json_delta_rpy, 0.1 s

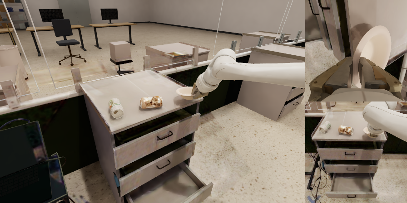R 636 -132 834, 56 -8 -82, 81 -11 57, 4. Camera 129 490 1244, 71 -49 -50, -57 -82 0

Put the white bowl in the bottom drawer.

{"arm": {"position": {"x": 0.7, "y": -0.3, "z": -2.1}}}
